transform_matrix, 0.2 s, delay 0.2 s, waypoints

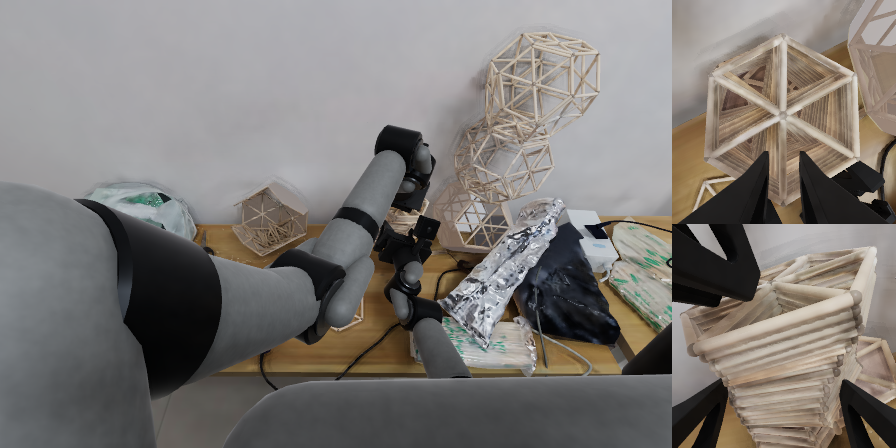R 602 -96 79, 99 2 -10, -2 -93 -38, 71. L 609 -95 153, 42 -22 -88, -47 -88 0, 19. Base. Camera 63 63 658, 69 -1 -72, -2 -100 0
right matrix: 0.103 -0.018 0.995 0.602 -0.378 -0.926 0.022 -0.096 0.920 -0.378 -0.102 0.079; gripper: 0.071
left matrix: 0.778 -0.469 0.418 0.609 -0.414 -0.883 -0.219 -0.095 0.472 -0.003 -0.882 0.153; gripper: 0.019
base: 0.000 0.000 0.000

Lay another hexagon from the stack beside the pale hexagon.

right matrix: 0.103 -0.017 0.995 0.602 -0.379 -0.925 0.023 -0.097 0.920 -0.379 -0.102 0.079; gripper: 0.069
left matrix: 0.778 -0.469 0.419 0.613 -0.418 -0.883 -0.213 -0.094 0.470 -0.009 -0.883 0.151; gripper: 0.020
base: 0.000 0.000 -0.001
